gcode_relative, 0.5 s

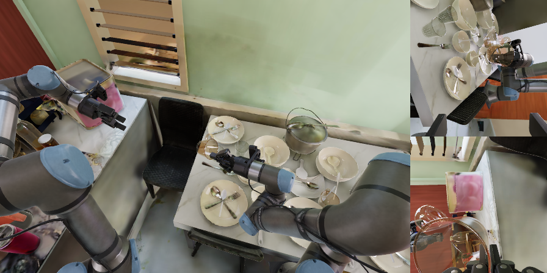R 434 -74 238, 54 80 -27, -15 -22 -96, 6. L 519 288 340, -27 -87 -41, -33 -32 89, 88. Camera -42 -29 953, 63 -1 -78, -1 -100 1

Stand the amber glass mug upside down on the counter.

T1 G91 G1 X14.3 Y133.3 Z38.1 A15.8 B-10.4 C-1.2 S0.1
T2 G91 G1 X1.2 Y-54.8 Z-5.5 A-16.1 B5.3 C-12.2 S87.6
